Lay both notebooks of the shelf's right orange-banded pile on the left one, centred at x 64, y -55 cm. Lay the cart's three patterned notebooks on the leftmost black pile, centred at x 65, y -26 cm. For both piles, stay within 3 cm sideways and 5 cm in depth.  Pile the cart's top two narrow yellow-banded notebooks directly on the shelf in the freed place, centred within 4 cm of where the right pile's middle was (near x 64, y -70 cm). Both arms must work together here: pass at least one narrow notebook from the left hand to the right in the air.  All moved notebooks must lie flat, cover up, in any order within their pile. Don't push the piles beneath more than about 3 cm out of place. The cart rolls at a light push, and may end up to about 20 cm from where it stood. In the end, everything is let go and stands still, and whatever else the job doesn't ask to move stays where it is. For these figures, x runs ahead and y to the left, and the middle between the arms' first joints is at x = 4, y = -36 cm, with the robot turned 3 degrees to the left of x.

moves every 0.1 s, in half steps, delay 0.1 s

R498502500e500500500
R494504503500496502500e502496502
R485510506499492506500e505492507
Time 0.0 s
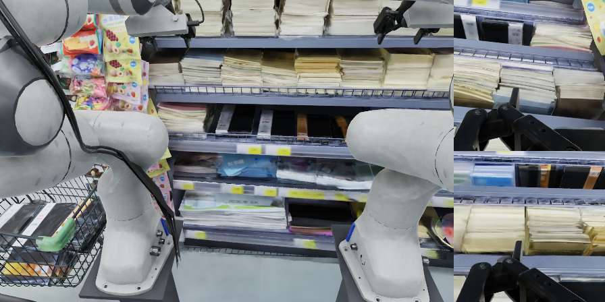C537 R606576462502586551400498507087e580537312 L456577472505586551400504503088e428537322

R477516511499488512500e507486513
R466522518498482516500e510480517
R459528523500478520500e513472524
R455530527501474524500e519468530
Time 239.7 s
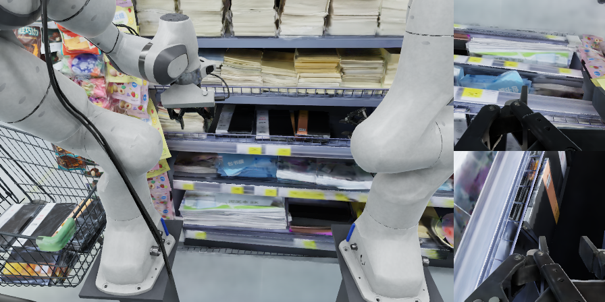C537 R590653483453539579477408532040e592515403 L465635460501599516400501501071e418516356

L420492478488496501500
L416492478488496503500
L404492475486494502500
L420492480490496503500
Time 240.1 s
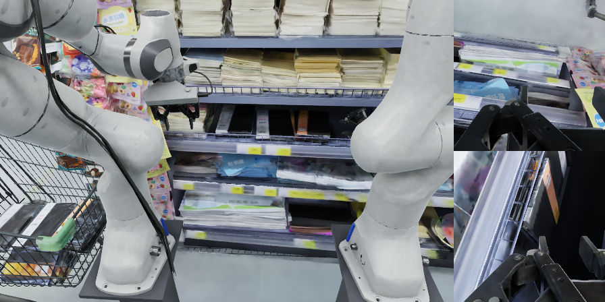C537 R590653483453539579477408532040e592515403 L456634457501599510400502498071e416519350

L416494480492496503500
L412494477491494505500
L400496474489492505500
L418498480491494505500
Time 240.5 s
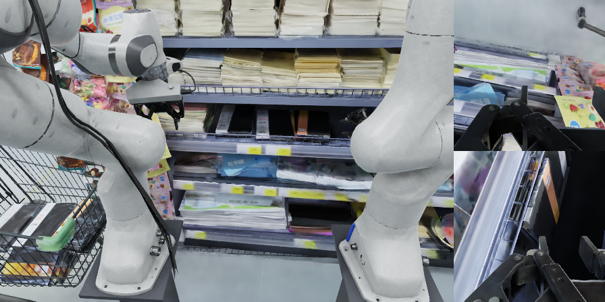C537 R590653483453539579477408532040e592515403 L443633454501600505400502494071e416522343

L416498478491492505500
L410500475489490505500
L399500472487488505500
L416500478489490505500
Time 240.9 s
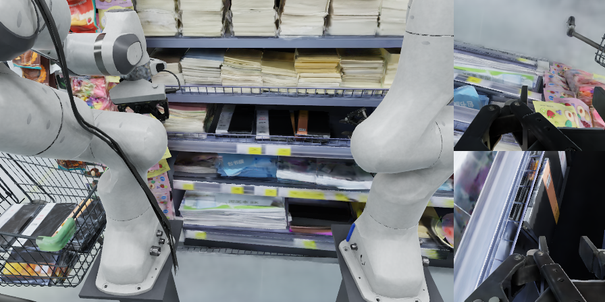C537 R590653483453539579477408532040e592515403 L432633451501600501401501489071e418524339

L412498477491488505500
L408498477491486507500
L394498473489484507500
L412496477491486505500e510496503
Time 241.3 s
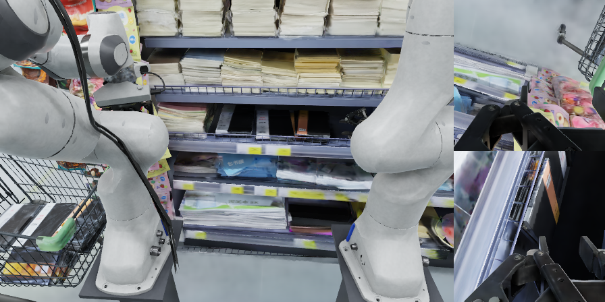C537 R590653483453539579477408532040e592515403 L421634448500600498402500481071e422525336

L408496477489486505500e509492509
L404498477489484505500
L392498473489482507500
L408498477489486507500
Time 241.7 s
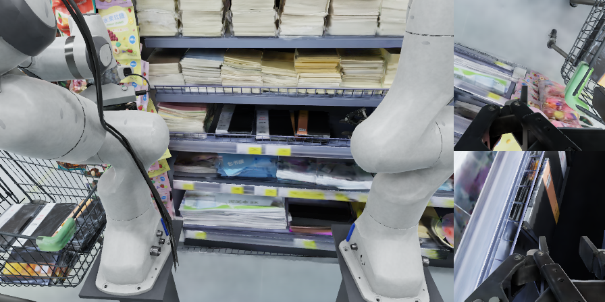C537 R590653483453539579477408532040e592515403 L410634444500600497404500473071e425526335

L404500475487486507500
L399502472485484506500
L391504471485484506500
L402504474485486506500
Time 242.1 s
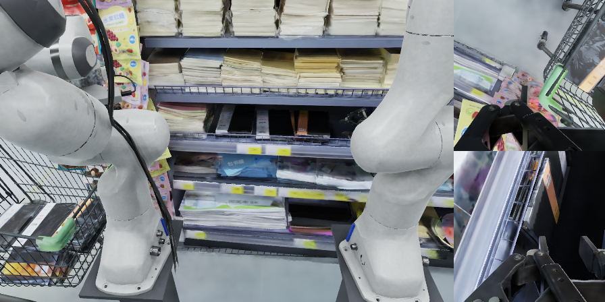C537 R590653483453539579477408532040e592515403 L399634441500600495406498465071e428525336

L408504475485488504500
L418504478485490504500
L422504479485490504500
L428504479487492507500
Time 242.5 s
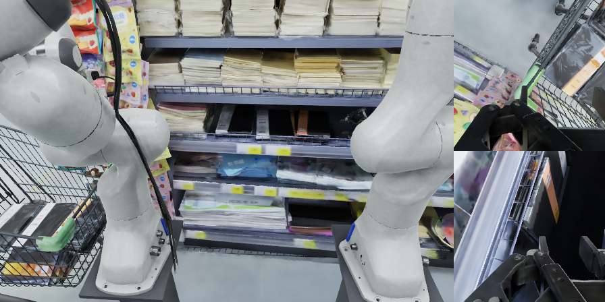C537 R590653483453539579477408532040e592515403 L390634439500600493409497459071e429522339

L436504482487494507500
L442504483489496505500
L447504486489496505500e482484532
L447504486489496505500e482486530
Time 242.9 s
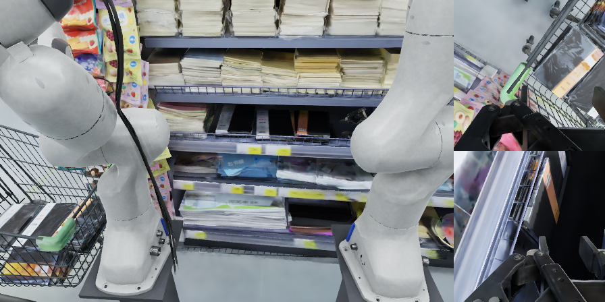C537 R590653483453539579477408532040e592515403 L385634437500600491411496455071e429521342

L449502486489496505500
L453502488489496505500
L459502491491498505500
L465502492491498505500
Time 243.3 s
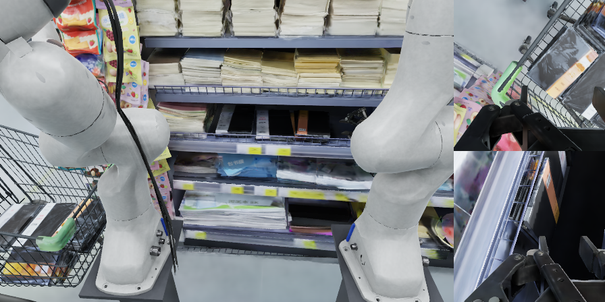C537 R590653483453539579477408532040e592515403 L381635436500600490412496453071e428520343

L469502492491500505500
L470500494491500505500
L472500495491500505500
L472500495491500505500
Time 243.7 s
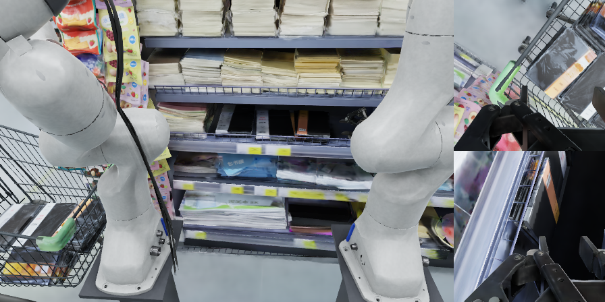C537 R590653483453539579477408532040e592515403 L380635436500600490412496453071e428520344

L476502495492500503500
L484502496494500503500
L494500499
L500500500
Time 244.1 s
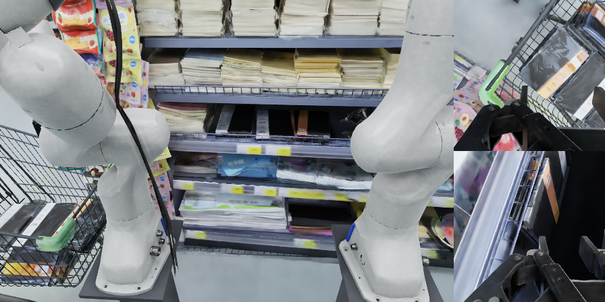C537 R590653483453539579477408532040e592515403 L377635435498599487412492453071e427519346

hold
L504498498
L504498498
hold
hold
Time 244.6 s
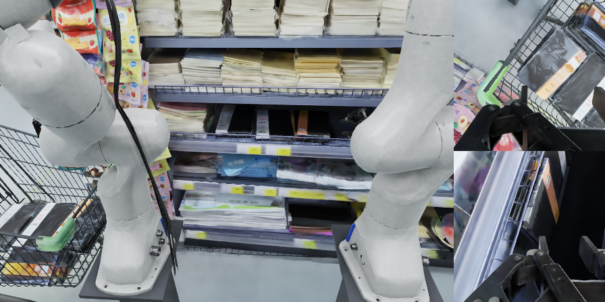C537 R590653483453539579477408532040e592515403 L377635435498599486412492454071e426518347

hold
hold
hold
hold
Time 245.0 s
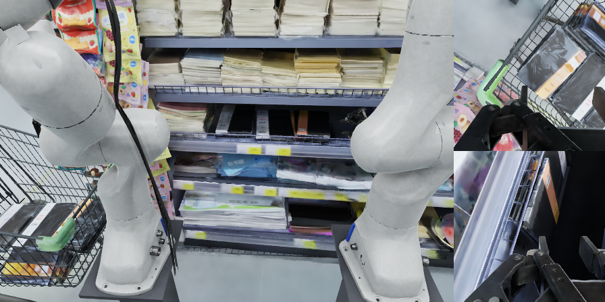C537 R590653483453539579477408532040e592515403 L377635435498599486412492453071e426518347

hold
L504502498
L496502496e504498504
L479498489496496504500e510490517
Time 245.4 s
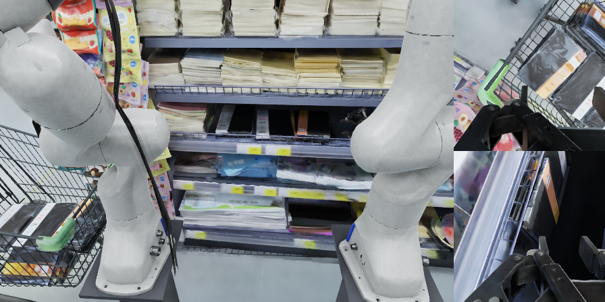C537 R590653483453539579477408532040e592515403 L377634435498599487412492453071e427519346

L452492480491492509500e522480539
L421484468484488514500e532468566
L394478459476486519500e538456601
L373478453467484520500e532450635
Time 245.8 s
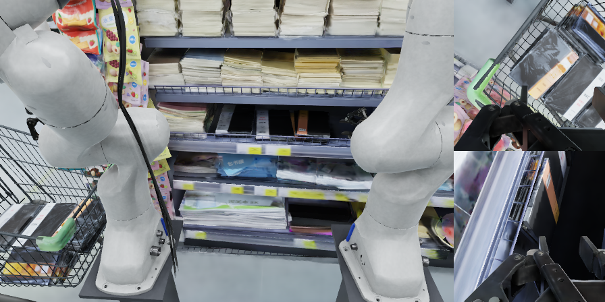C537 R590653483453539579477408532040e592515403 L372633432495599484415488450071e429517348

L363484450462484518500e515448665
L359498447458486513500e490454688
L363516450455488505500e460464699
L369540452456492497500e428480701
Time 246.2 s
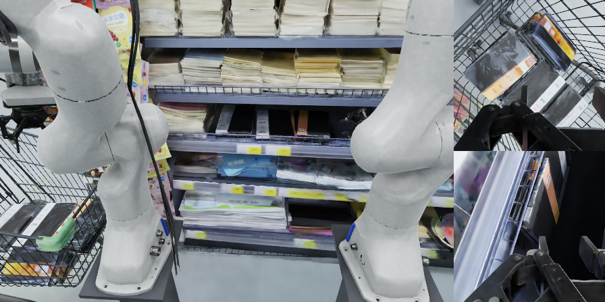C537 R590653483453539579477408532040e592515403 L355629424487594469423471443071e434512364

L378564459459492487500e393496689
L389588467466494478500e361514669
L402610474475494471500e338532640
L416626482484494466500e326548608
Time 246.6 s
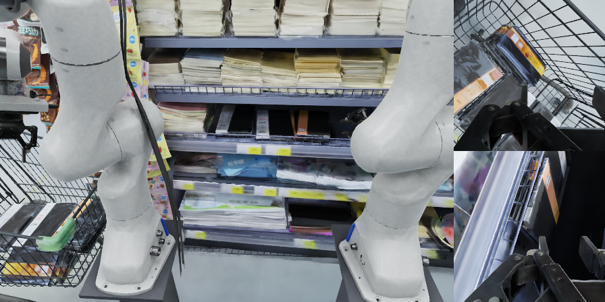C537 R590653483453539579477408532040e592515403 L341633416489588453426461444071e428510384

L429634492494494463500e322560576
L443638501505492460500e322568539
L452632510513492461500e332572510
L461620520518492464500e350572488
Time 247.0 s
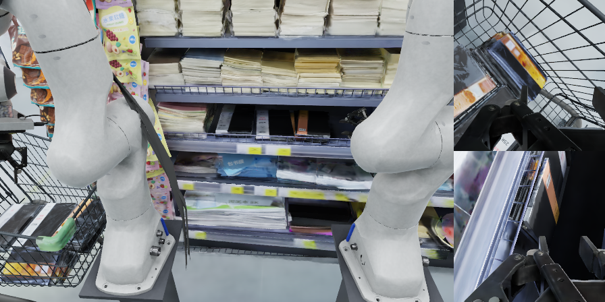C537 R590653483453539579477408532040e592515403 L331651411504584446424467443071e405516396

L471602525520492468500e374566477
L478582530521494474500e400558474
L485558528516496480500e428544477
L489536525514498484500e452530484
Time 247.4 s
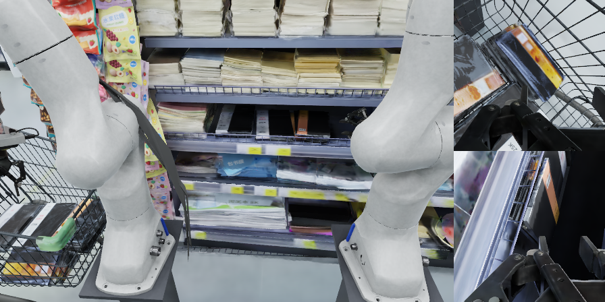C537 R590653483453539579477408532040e592515403 L328663411515586451424478438071e390523395

L493522521512502487500
L496514518509502489500
L500510516507502489500
L500510514507502489500
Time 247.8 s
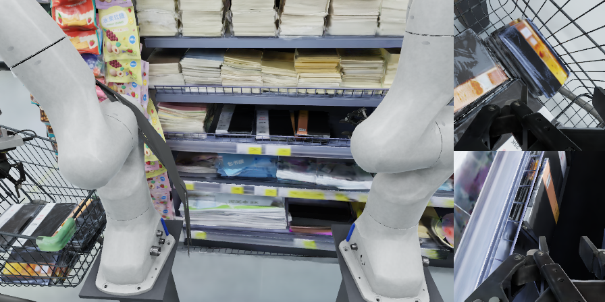C537 R590653483453539579477408532040e592515403 L326666412517587453425481437071e386525394

L501512512507502489500
L501512510507502491500
L499512506505500495500
L500508504
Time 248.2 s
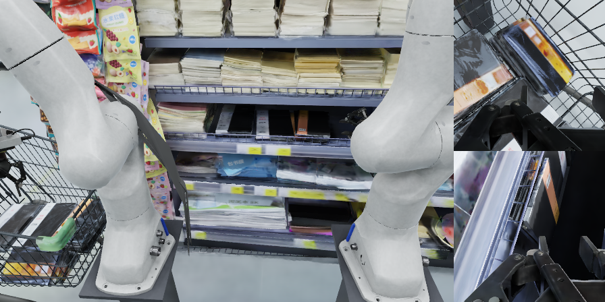C537 R590653483453539579477408532040e592515403 L326667413520587456423486437071e385526393

hold
hold
L502496500
L502494498
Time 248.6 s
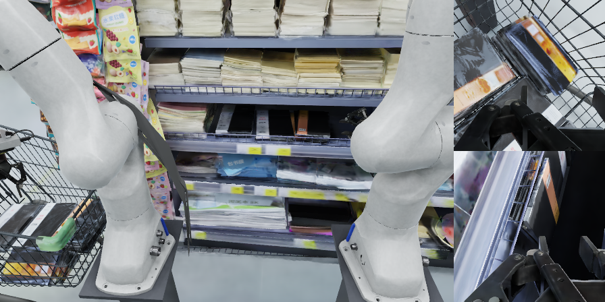C537 R590653483453539579477408532040e592515403 L326668414521587457423487437071e384527393

L500496498
L500496498
L500496498
L500496498
L500496498
L500496498
L495524489504506504500
L490554481507512509500
L489568477509516509500
L489590471511520511500
L487604470513522512500
